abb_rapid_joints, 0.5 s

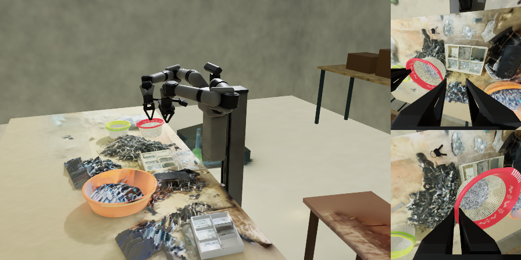R joints -54 79 -38 -131 2 -37 -80, 380 -123 208, -2 26 -97, 25 94 25, 8. L joints -65 77 -40 -134 9 -42 -84, 340 88 265, -1 -23 -97, -1 97 -23, 39. Torso joints 600. Base. Camera 757 1770 834, -31 -89 -34, -95 33 0
T_ROB_R: MoveAbsJ [-53.7,78.6,-38.4,-131.1,2.1,-36.5,-79.9], vmax, fine, tool0;
T_ROB_R: g_MoveTo 8.2;
T_ROB_L: MoveAbsJ [-64.7,76.5,-40.3,-134.5,9.0,-42.3,-84.4], vmax, fine, tool0;
T_ROB_L: g_MoveTo 39.2;
Set_torso [600.0];
Set_base [0.0,0.0,0.0];

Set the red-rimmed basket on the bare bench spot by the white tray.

T_ROB_R: MoveAbsJ [-60.0,73.3,-43.2,-137.2,-0.1,-37.6,-81.5], vmax, fine, tool0;
T_ROB_R: g_MoveTo 0.0;
T_ROB_L: g_MoveTo 39.6;
Set_base [0.0,0.0,0.2];
